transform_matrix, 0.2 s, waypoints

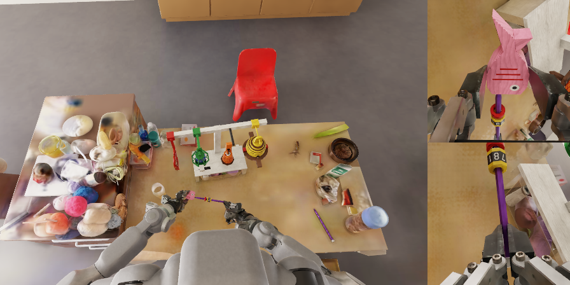R 350 -48 172, 62 49 -61, 76 -21 61, 8. L 386 134 202, 54 -35 -77, 75 -21 62, 42. Camera 32 10 1451, 46 -1 -89, -4 -100 -1
right matrix: -0.173 0.764 0.621 0.350 0.847 -0.206 0.490 -0.048 0.503 0.611 -0.611 0.172; gripper: 0.008
left matrix: 0.382 0.752 0.537 0.386 0.912 -0.213 -0.350 0.134 -0.149 0.624 -0.767 0.202; gripper: 0.042

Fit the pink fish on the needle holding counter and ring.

right matrix: -0.173 0.763 0.622 0.350 0.847 -0.207 0.489 -0.048 0.503 0.612 -0.611 0.172; gripper: 0.000
left matrix: 0.380 0.754 0.536 0.385 0.912 -0.211 -0.350 0.123 -0.151 0.622 -0.769 0.200; gripper: 0.000
